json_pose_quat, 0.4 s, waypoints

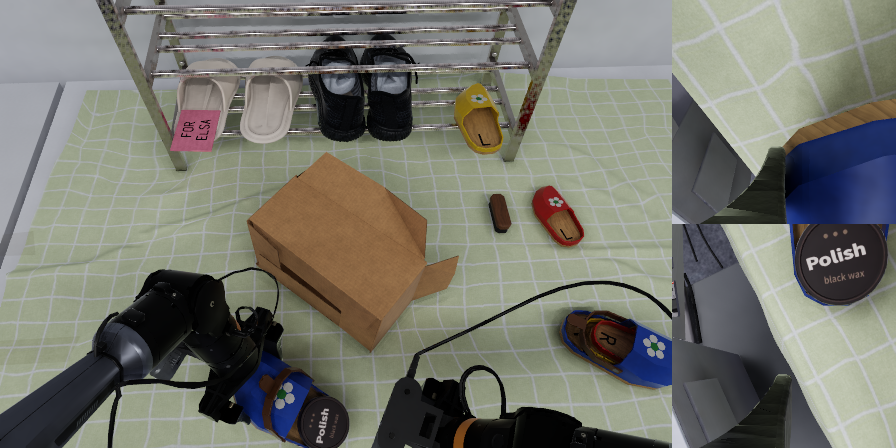R 116 -28 120, 20 44 -88, 91 -42 -1, 88. L 200 150 86, -13 -22 -97, 90 -43 -2, 83. Camera 6 50 777, 54 -2 -84, -3 -100 0
{"right": {"position": [0.116, -0.028, 0.120], "rotation": [0.136, -0.817, -0.520, -0.208], "gripper": 0.088}, "left": {"position": [0.200, 0.150, 0.086], "rotation": [0.060, 0.836, 0.533, -0.115], "gripper": 0.083}}

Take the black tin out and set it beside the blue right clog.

{"right": {"position": [0.136, 0.019, 0.113], "rotation": [0.123, -0.821, -0.524, -0.188]}, "left": {"position": [0.207, 0.159, 0.054], "rotation": [0.125, 0.821, 0.517, -0.207], "gripper": 0.043}}
